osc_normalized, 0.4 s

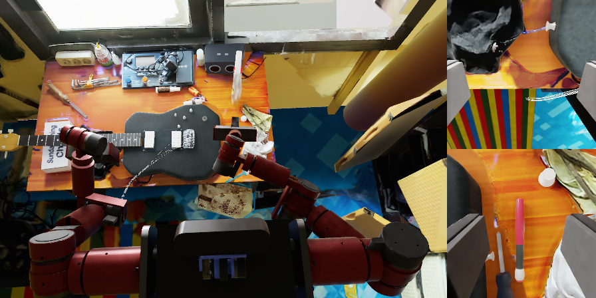R 491 -56 88, 50 -5 -87, -9 -100 0, 50. L 373 429 108, -1 -3 -100, 0 -100 3, 78. Camera 8 -6 1250, 33 0 -94, -4 -100 -1

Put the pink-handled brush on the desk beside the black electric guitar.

[0.111, 0.020, -0.213, 0.001, -0.004, -0.009, 0.31, 0.000, 0.000, 0.000, 0.000, 0.000, 0.000, -0.99]
